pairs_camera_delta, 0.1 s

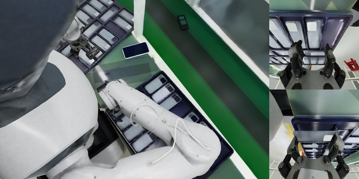R -68 89 818, 0 29 96, 79 -59 18, 111. L -301 -211 932, -1 29 96, -64 73 -23, 70. Camera 889, 0 -30 -96

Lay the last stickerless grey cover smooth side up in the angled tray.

R: position x=+2 y=-2 z=-4 rotation rx=+1.7 ry=-0.6 rz=+0.4 grip=+9 | L: position x=+3 y=+2 z=-6 rotation rx=-2.2 ry=-0.1 rz=-0.9 grip=+1
